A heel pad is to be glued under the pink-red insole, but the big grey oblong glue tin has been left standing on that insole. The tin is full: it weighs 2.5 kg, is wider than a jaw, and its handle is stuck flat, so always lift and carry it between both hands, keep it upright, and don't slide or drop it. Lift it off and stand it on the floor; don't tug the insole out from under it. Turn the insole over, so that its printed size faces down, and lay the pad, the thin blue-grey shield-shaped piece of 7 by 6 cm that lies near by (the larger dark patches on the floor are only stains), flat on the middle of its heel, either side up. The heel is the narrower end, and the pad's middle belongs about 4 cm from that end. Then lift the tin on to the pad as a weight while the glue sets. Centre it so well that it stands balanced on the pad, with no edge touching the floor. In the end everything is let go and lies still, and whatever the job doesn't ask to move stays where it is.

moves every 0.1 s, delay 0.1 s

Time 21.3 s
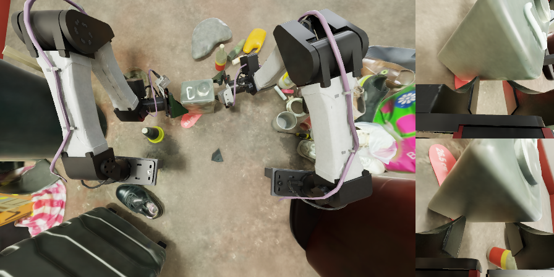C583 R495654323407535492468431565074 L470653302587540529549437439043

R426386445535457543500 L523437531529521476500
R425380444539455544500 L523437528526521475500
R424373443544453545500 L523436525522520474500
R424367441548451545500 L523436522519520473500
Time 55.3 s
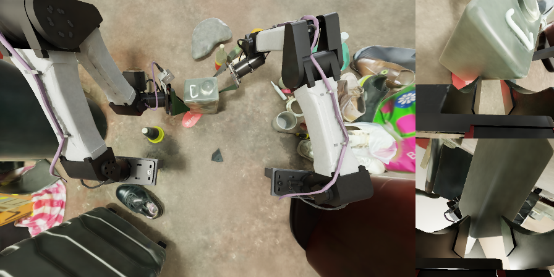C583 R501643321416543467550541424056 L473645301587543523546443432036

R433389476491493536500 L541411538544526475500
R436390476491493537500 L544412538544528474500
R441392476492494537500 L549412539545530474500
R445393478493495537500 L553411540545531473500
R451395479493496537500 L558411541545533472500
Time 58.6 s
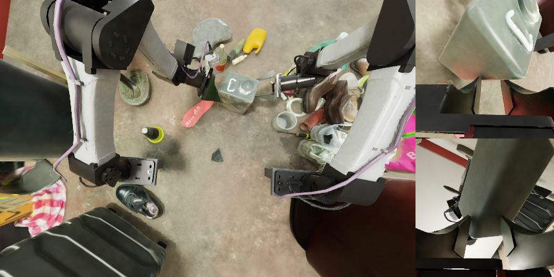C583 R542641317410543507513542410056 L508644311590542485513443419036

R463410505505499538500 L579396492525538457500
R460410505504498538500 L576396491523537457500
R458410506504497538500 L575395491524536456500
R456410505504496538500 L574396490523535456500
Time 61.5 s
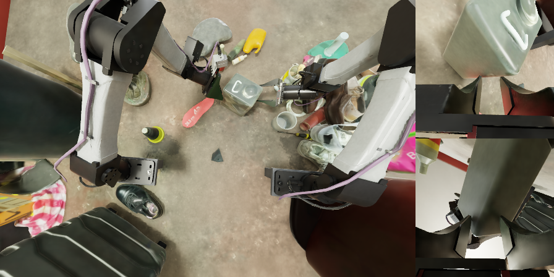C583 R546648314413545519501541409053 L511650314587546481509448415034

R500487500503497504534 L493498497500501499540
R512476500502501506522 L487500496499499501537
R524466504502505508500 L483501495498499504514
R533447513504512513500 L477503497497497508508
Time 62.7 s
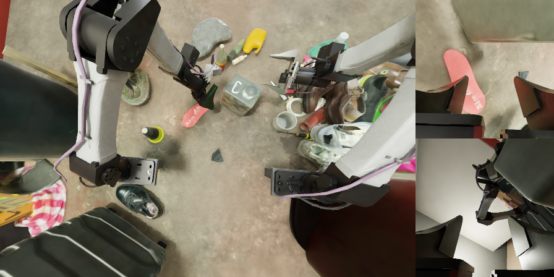C583 R540618326404517524489556418087 L495662309562577485544450425086

R437442550557482499500 L475506503501492533500
R436446544557486501500 L475505505503493533500
R435453539556490502500 L474505504504493534500
R438460534555495505500 L475504504506494533500
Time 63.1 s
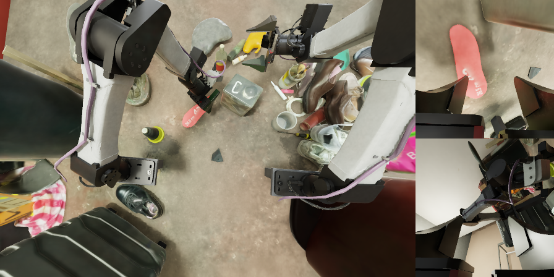C583 R519606339401508512502587452087 L489666308537592489560467427086

R440462533554500507500 L475505504506494532500
R447459528552504511500 L477504503506494529500
R454455523550507514500 L478504503506494526500
R467458516542507514500 L480505500504495521500
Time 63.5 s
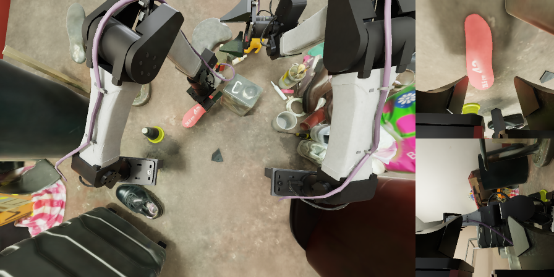C583 R503602345400500508499599484087 L487667310518598497567486428086

R477462512534507513500 L482506499502495517500
R488467509526506510500 L485505499501496513500
R494472507520506508500 L487504499500497510500
R497476506516505507500 L489503499499498507500
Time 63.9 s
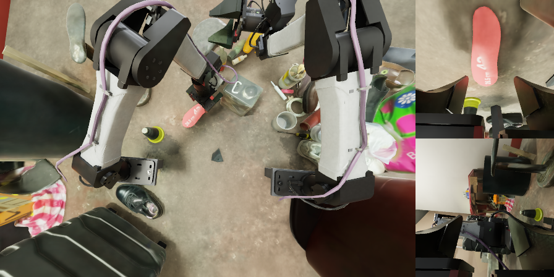C583 R496597347401491510491599506087 L485668310506600501571496430086

R497478505514504506500 L490503498499498506500
R497480505513504506500 L491503498499499506500
R496481505513504505500 L491503498499499505500
R497483504512503505500 L493502497499499504500
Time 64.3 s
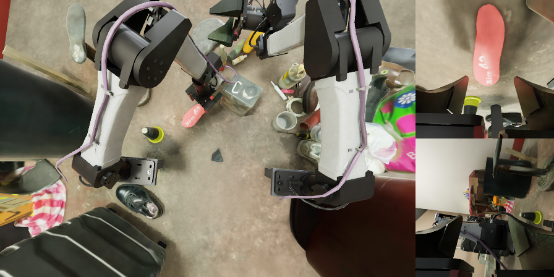C583 R496595348401488511489599510087 L484668310503600501572499430086

R497487501510502504500 L495501496
R498491500507501502500 L497500497
R499496498504501501500
R500499499
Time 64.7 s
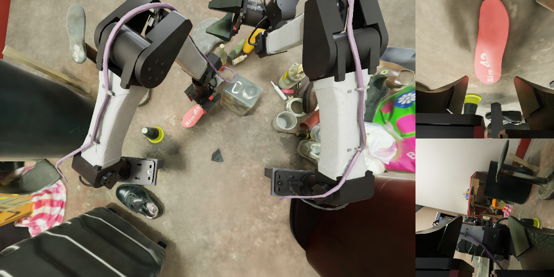C583 R495592349402484512486598517087 L483669309500600500572500431086

hold
hold
hold
hold
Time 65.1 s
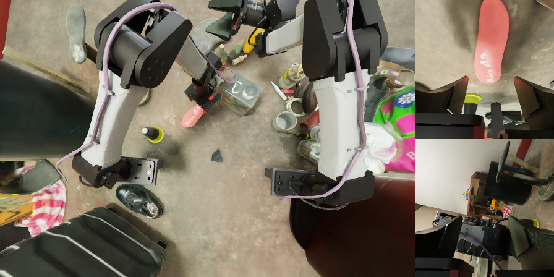C583 R495591349402484512486597519087 L483669309500600500572500431086

L500503500
L500506500499501500500
L501514500499502500500
L501521501500503500500
L502524501500503499500
L503523503501504499500
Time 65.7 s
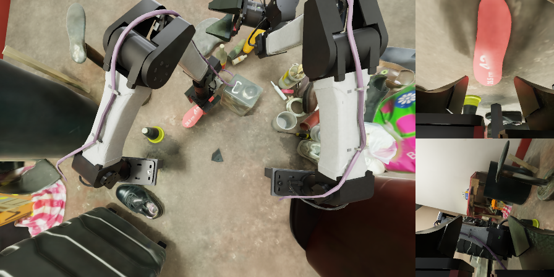C583 R495592349402484512486597519087 L481674307498600497572500431086

R500498500 L506520507503504498500
R501498500 L509512510504504497500
R500498500 L509509511504504496500
R500497501 L508509511504504496500
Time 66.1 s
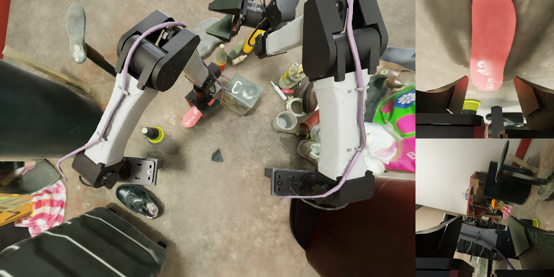C583 R495592349402484512487597518087 L481679306497600496571499430086

R500497501 L507510511504503497500
R500497501 L506510509503503497500
R500497501 L506510509503503497500
R500497501 L506510509503503497500
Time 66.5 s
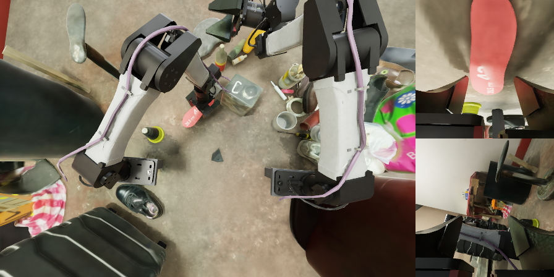C583 R495592349402484512487597518087 L481682307497600497571499430086

R500497501 L507508509503503497500
R500497501 L506506509503502497500
R500497500 L506504509503502497500
R500497500 L507503509503502497500
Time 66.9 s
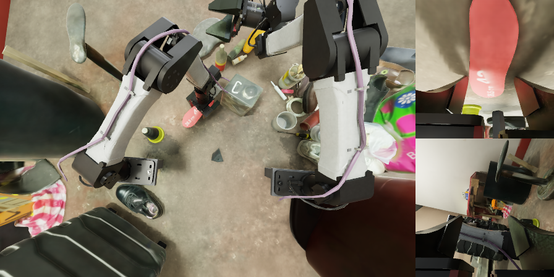C583 R495592349402484512487598518087 L481684307497600497571499429086

R500497500 L507502509503502497500
R500497500 L506502508503502497500
R500497500 L506502508503502497500
R500497500 L505502507503502498500
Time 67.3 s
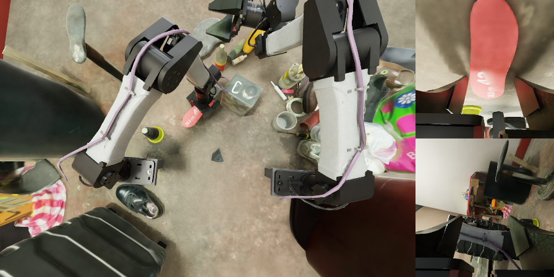C583 R495592349402484512487598518087 L482684308498600498570500429086

R500497500 L504501505502502498500
R500497500 L502501503
R500497500
R500497500
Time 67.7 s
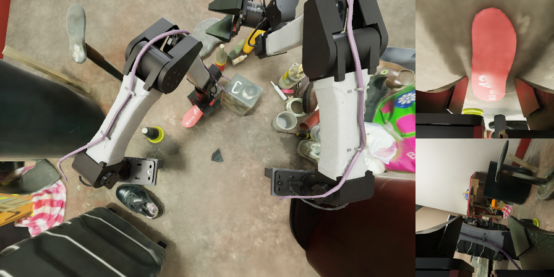C583 R495592349402484512487598518087 L483684309500600500569500428086

R500497500
R500498500
hold
hold
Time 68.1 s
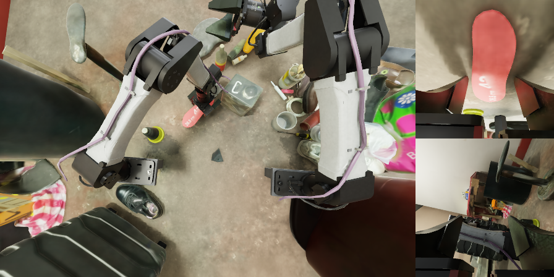C583 R495591349402484512487597518087 L483684310500600500569500428086

hold
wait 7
L499500499500500500460
L499500499500500500460
L499500498499500500460
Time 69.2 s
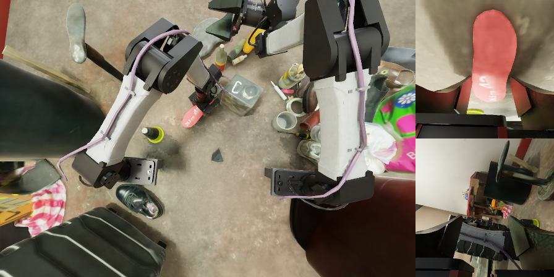C583 R495591349402484512487597518087 L483684310500600500569500428068

L499500498499500500460
L499500498500500501460
L499500498500500501460
hold
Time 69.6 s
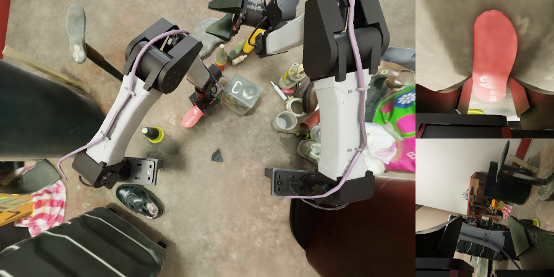C583 R495591349402484512487597518087 L483684310500600500569500428068

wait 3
L499497499
L499494499
L496481501
L494468503
L494450509499498498490
L500433521500496494490
L504425532500491487490
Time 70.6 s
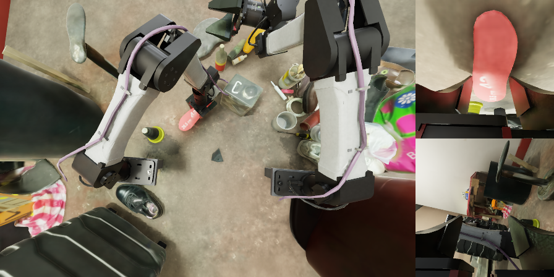C583 R495591349402484512487597518087 L479677306497600496570499428068

L505426533498486482490
L506434527494482477490
L507441520490479473490
L511442517488478469490
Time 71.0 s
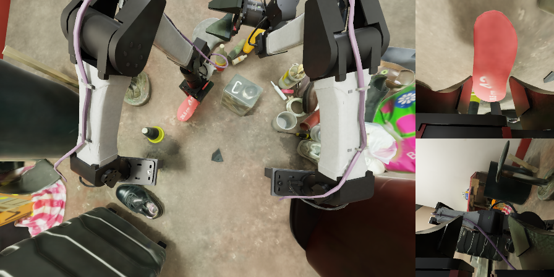C583 R495591349402484512487597518087 L478660317516599497579486441068

L514439518488477466490
L517432522489478464490
L519427524491479462490
L519422526491481460490
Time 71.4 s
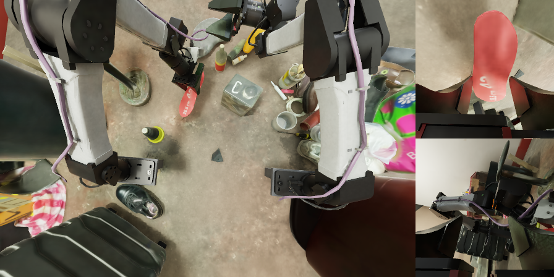C583 R495591349402484512487597518087 L478649322540591494583461461068

L518418527492482458490
L516412528493485456490
L515407530494487455490
L513399533498491453490
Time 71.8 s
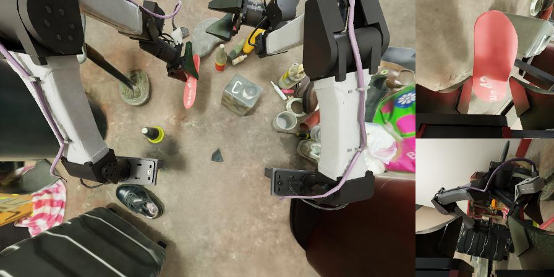C583 R495591349402484512487597518087 L479632329573569498568428484068

L511393536501494452490
L508392537505498454490
L504393535508502457490
L502407528510504465490
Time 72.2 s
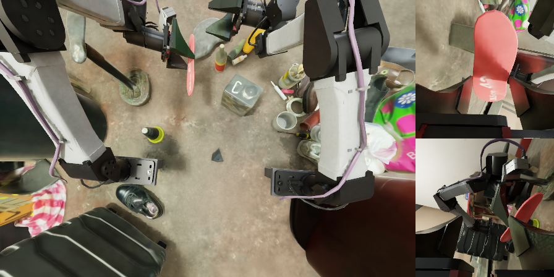C583 R495591349402484512487597518087 L480612336593538501538408493068

L500421521510504471490
L499440512508504480490
L498451510508503485490
L498457510509502489490
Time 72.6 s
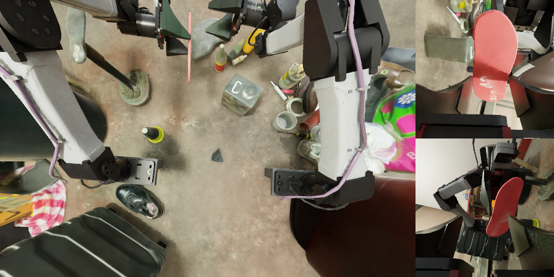C583 R495591349402484512487597518087 L481603339598522500522403491068

L497461510508501491490
L497463509508501492490
L497464509509501492490
L497467508508501493490
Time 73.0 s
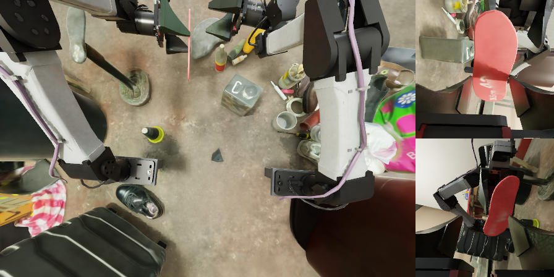C583 R495591349402484512487597518087 L481599339598518500518402490068

L498475506507501495490
L499487504504501497490
L500497501
L500503500
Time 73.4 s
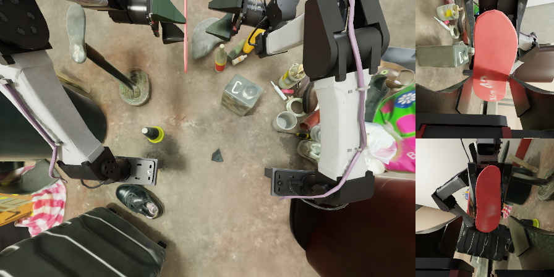C583 R495591349402484512487597518087 L480592341599513500513402483068

L500504499
L500504500
L500504500
L500504500
L500505499
L500505499
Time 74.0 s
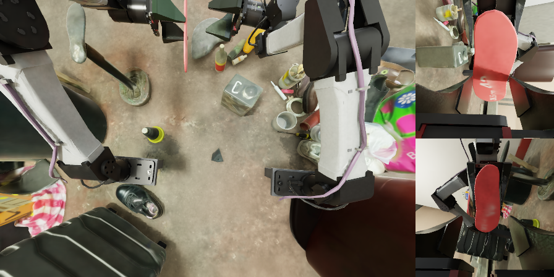C583 R495591349402484512487597518087 L480591341599513500512402482068

L500505499
L500505499
L500504499
L500504499
L500504499
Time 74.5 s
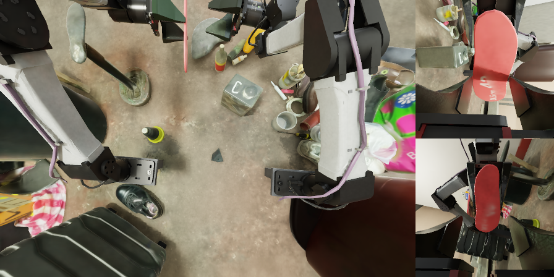C583 R495591349402484512487597518087 L480591341599513500512402482068

L500504499
L500504499
L500504499
R497500501 L500504499
R494499502 L500504499
R486498504500500499500 L500504500
R478498506499501498500 L500503500
R470498507 L500503500
R466497509498503498500 L500503500
R469493512500504499500 L500503500
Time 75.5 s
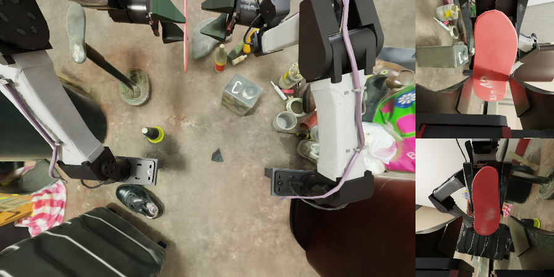C583 R488592349401486510488598516087 L480592341599513500513402483068

R474494514500505499500
R481494514500505499500
R485497513500505500500
R489499510500505500500
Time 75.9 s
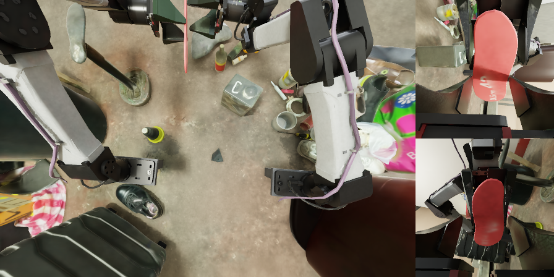C583 R481590350401487510489598516087 L480592341599513500513402483068

R491500508500505500500
R493503507500504500500
R495502506500504500500
R496501506501503500500
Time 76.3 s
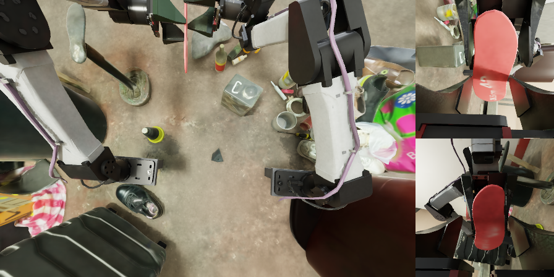C583 R480589351401488511490598516087 L480592341599513500513402483068

R497502505501503500500
R497501505501503500500
R497502504
R497501503
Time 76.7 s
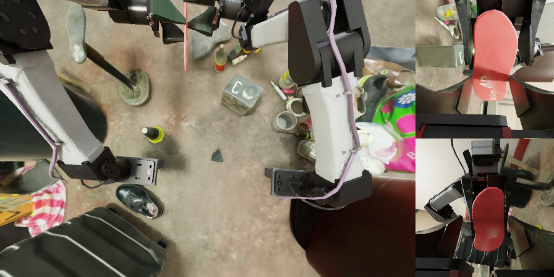C583 R479589352402488513490598516087 L480592341599513500513402483068

R498501501
hold
R501503500
R501503500
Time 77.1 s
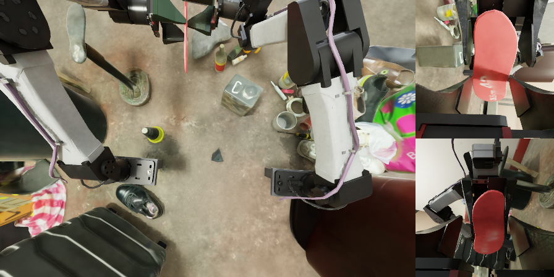C583 R478589353402487514490598517087 L480592341599513500513402483068

R501503499
R501503499
R501503499
R501503499
R501502499
R501502499
R501502499
R501502499
R501502500
R501502499
R501502499
R501502500
R501502499
R501502499
R501502499499500500460
R501502500499500500460
R501502500499500500460
R500498500501500501460 L500503502
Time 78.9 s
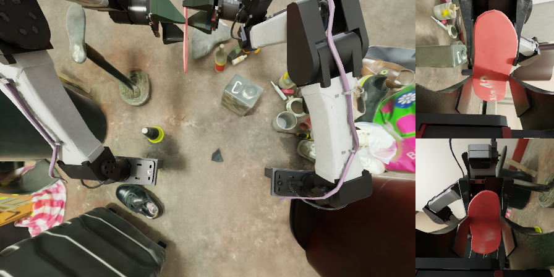C583 R479590352402488514490598516058 L480591341599511499511402483068

R500498500501500501460 L500503502
R500498499501500501460 L500503502
R500498500 L500503502
R500498500 L500503502
R500498500 L500503502
R500497500 L500502502
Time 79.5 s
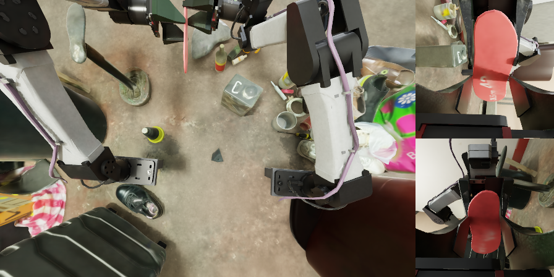C583 R479590352402488514490598516057 L480591341599511499511402483068

R500497500
R500497500
R500497500
R500497500
R500497500
R500497500
R500497500
R500497500
R500497500
R500497500
R500497500
R500497500
R500497500
R500497500
R500498500
R500497500 L500500501500500501519
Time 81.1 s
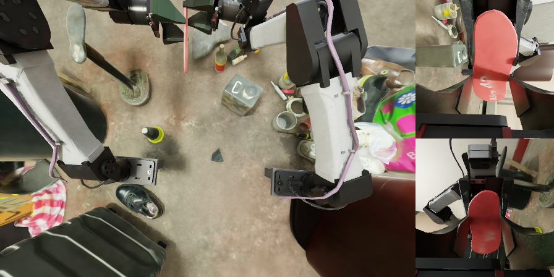C583 R479590352402488515490598516057 L480592341599512499511402483068

R500497499 L500500501500500501519
R500497500 L500500501500500501518
R499499500 L500495499501501497500
L500494498502502497500
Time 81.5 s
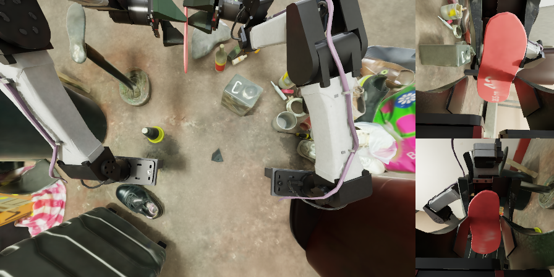C583 R479590352402487515489598518057 L480593342599516501516403485087

L500495498501502496500
L500495498501502497500
L500495497500502497500
L501496497500501497500
